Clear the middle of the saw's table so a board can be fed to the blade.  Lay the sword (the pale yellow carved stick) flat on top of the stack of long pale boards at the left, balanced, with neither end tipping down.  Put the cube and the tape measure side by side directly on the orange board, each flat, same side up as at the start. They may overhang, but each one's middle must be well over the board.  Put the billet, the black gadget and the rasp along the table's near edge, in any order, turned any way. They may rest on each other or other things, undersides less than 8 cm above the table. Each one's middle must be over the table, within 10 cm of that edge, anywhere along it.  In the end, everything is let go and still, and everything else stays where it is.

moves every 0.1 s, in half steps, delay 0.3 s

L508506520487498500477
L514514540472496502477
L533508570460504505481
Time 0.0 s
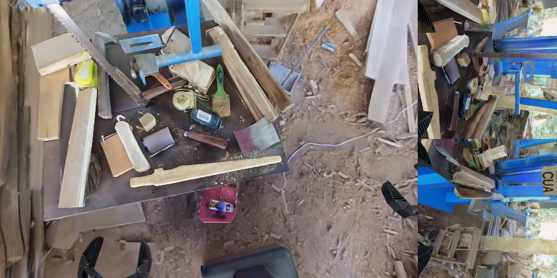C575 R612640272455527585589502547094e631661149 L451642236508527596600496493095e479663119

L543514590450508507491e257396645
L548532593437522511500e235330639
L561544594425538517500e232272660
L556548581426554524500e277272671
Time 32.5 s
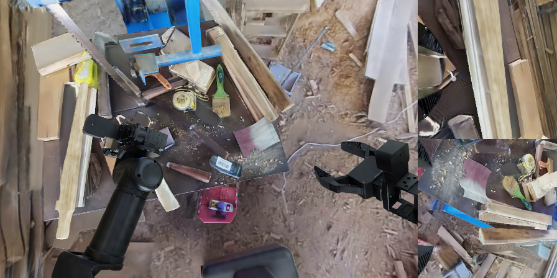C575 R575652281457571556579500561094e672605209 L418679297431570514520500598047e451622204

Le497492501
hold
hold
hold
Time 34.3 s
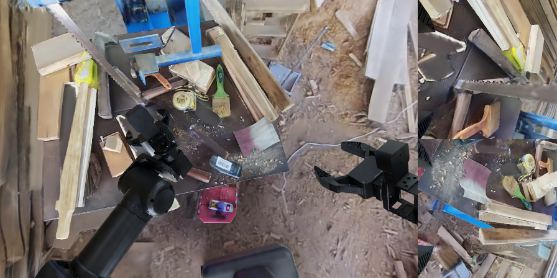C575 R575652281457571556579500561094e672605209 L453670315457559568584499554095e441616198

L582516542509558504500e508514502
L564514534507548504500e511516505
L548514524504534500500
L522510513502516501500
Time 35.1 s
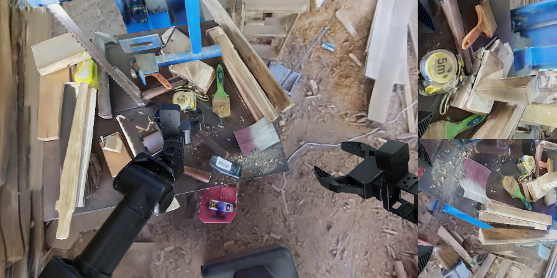C575 R575652281457571556579500561094e672605209 L478673327503550586600500497095e443618199

L501512530
L502522559500502500500
L502540568
L495552564
L495552538
L493544514
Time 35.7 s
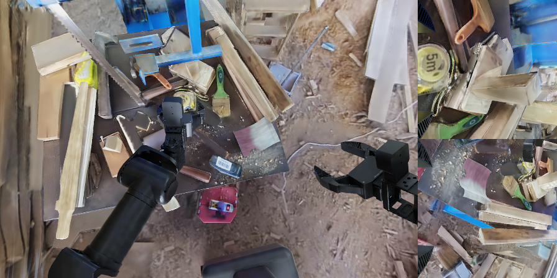C575 R575652281457571556579500561094e672605209 L479677336504550587600500495095e451620205

L492524503500500500465
L498512499500500500465
L498504499500500500469
L499504497500500500478
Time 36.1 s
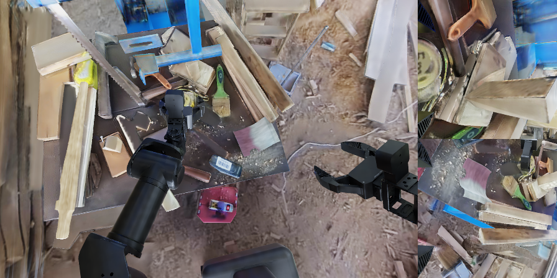C575 R575652281457571556579500561094e672605209 L479684342504550587600500496091e460622210

L499504497500500500477
L499504497500500500477
L498504499
L498504499
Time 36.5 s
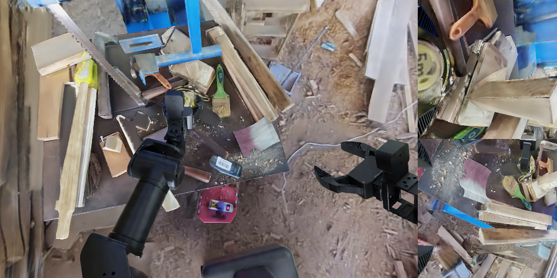C575 R575652281457571556579500561094e672605209 L478684342504549587600500496083e459622209

L498504499
L501504498
L501504498
L501504498
L501504498
L501504498
L501504498
L500476491
L500446482
L477418462500494500490
L459400444504490500490
L432432424505486498490
L419466416504482497490
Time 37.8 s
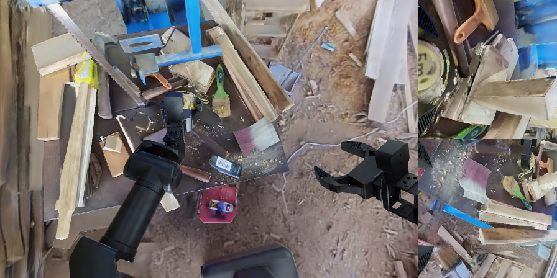C575 R575652281457571556579500561094e672605209 L476678336501552586600501498083e451620204

L411490409501478498490e435514410
L413490410503480499490e445514408
L412488412504480497490
L406490409503478499490
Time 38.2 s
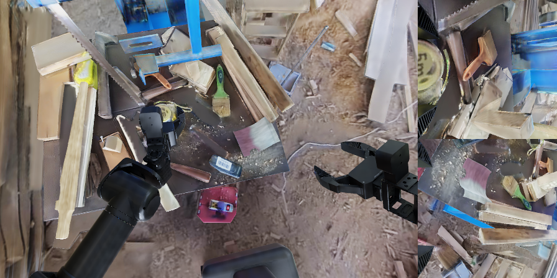C575 R575652281457571556579500561094e672605209 L459671319489551585599501512083e436616190

L408488410503478499490
L408490410501478498490
L411494414503480499490
L412498416503480499490e481484421
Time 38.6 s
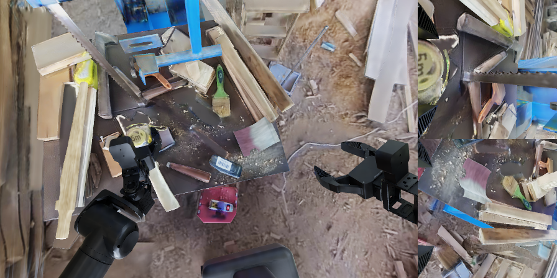C575 R575652281457571556579500561094e672605209 L440671300476550583596501527083e426616172

L441518448500486500490e493502454
L469532481502492501490
L492522498
L496506500
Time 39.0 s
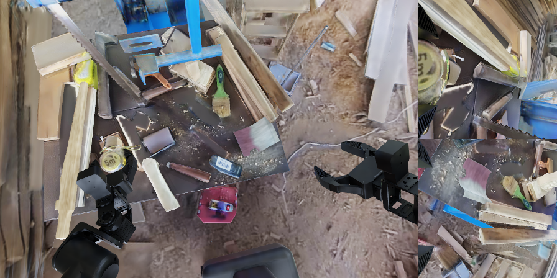C575 R575652281457571556579500561094e672605209 L423672284465550579592501540083e422613159

L497490505
L499490506
L499490506
L499490506
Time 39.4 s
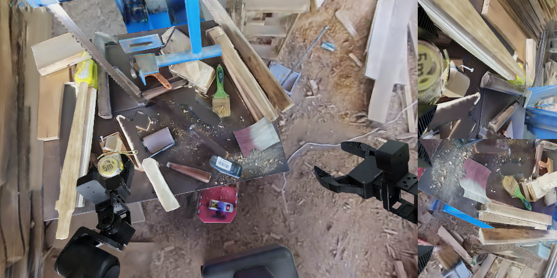C575 R575652281457571556579500561094e672605209 L422676283464550579591501541083e422615158

L497490505
L497490505
L497490505
L498490504
L498490504
L498494504
L500494504
L500494504
L501494503
L499494502
L499494502
L499494502
L499494502
L499494502
L499496502
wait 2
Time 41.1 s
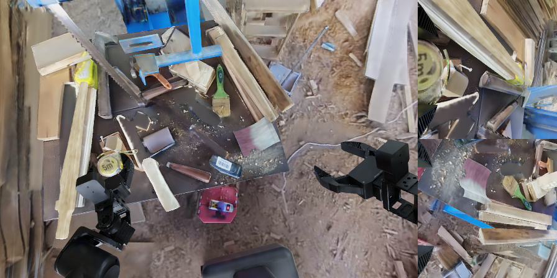C575 R575652281457571556579500561094e672605209 L422676284464550579591501541083e422615158

hold
L500516500
L500534500
L502542496
L501532494
L500516496498502499514
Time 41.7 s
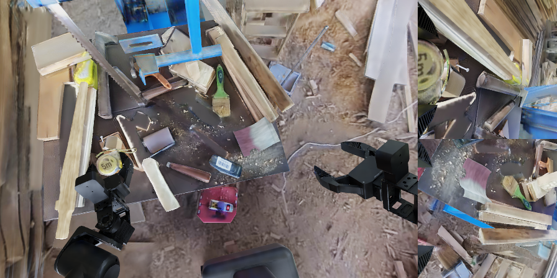C575 R575652281457571556579500561094e672605209 L421676284464548580591500541083e423615158

L502510496498502499512
L500508496498500499510
L500508496498500499506
L500508496
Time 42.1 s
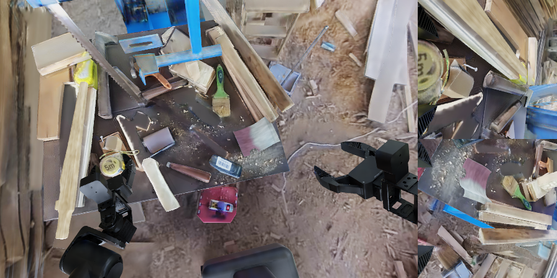C575 R575652281457571556579500561094e672605209 L422680284465549580591500541088e423617159

L500508496
L502508496
L502508496
L501508498
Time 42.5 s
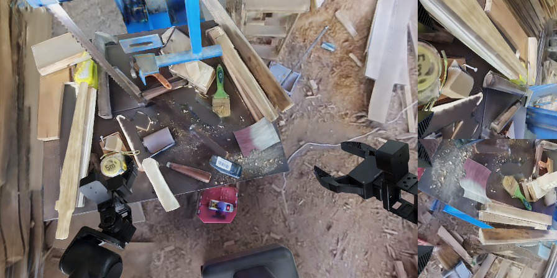C575 R575652281457571556579500561094e672605209 L421680284465549580591500541094e423616158

L501508498
L502506496
L502506496
L502506496
L502506496
L502506496
L504482493
L505456489
L511416478
L519398465
L530402443
L537414429
L534438436
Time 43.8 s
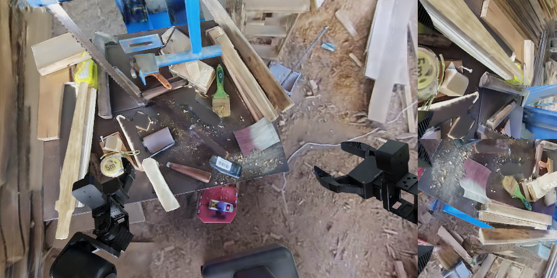C575 R575652281457571556579500561094e672605209 L423667278464550579591500541094e421609152

L527452453
L516476477
L505490494
hold
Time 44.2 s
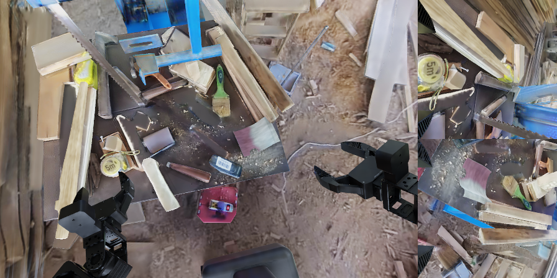C575 R575652281457571556579500561094e672605209 L429655267465550579591500541094e420600142

hold
hold
hold
hold
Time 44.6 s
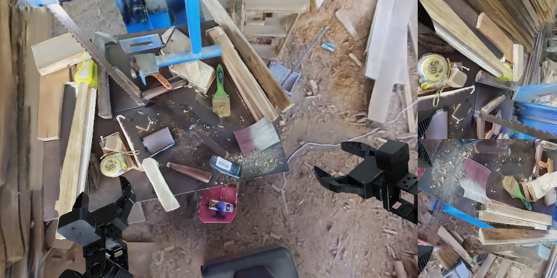C575 R575652281457571556579500561094e672605209 L430653265465550579591500541094e420598140

hold
hold
hold
hold
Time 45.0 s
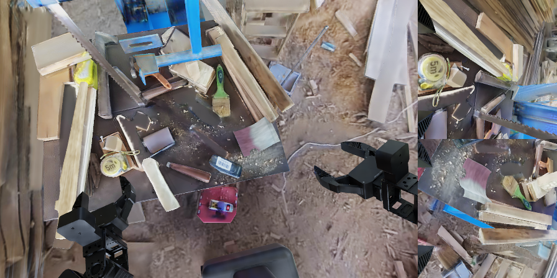C575 R575652281457571556579500561094e672605209 L430653265465550579591500541094e420598140

hold
hold
hold
hold
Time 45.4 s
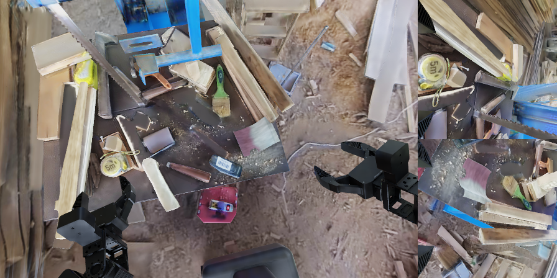C575 R575652281457571556579500561094e672605209 L430653265465550579591500541094e420598140

hold
hold
hold
hold
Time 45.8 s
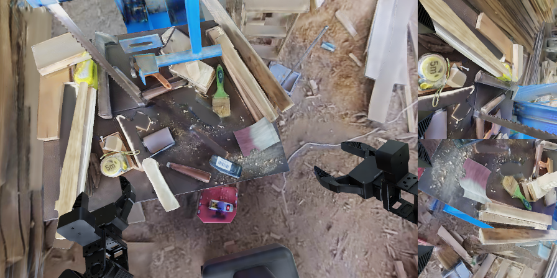C575 R575652281457571556579500561094e672605209 L430653265465550579591500541094e420598140

done
